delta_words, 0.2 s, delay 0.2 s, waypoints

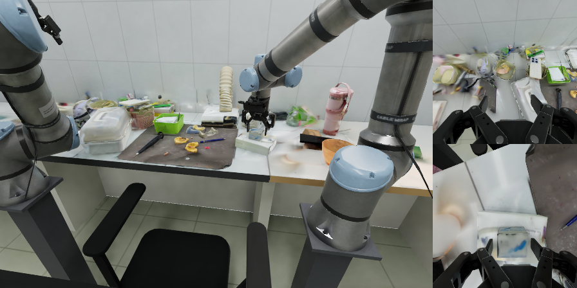R 181 418 849, 0 100 0, -89 0 45, 78. L -656 61 927, 6 87 49, 99 3 -17, 88. Camera 484, 0 49 87, 100 0 0

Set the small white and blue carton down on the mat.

R right 1 down 5 near 1 cw 1 close 40
